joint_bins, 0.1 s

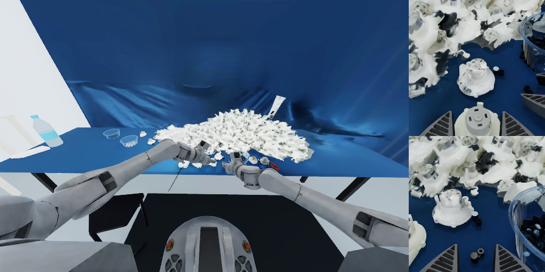R joints -52 -48 -48 -113 68 -24 -44, 483 -127 10, 81 14 -56, 16 -99 0, 37. L joints 32 36 52 -100 -58 49 11, 495 -22 31, 57 -48 -67, -64 -77 0, 50. Base. Camera -120 23 589, 86 1 -51, 2 -100 0

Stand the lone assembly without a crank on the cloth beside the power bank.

128 129 127 130 127 129 129 75 128 127 129 130 129 127 127 101 128 128 128
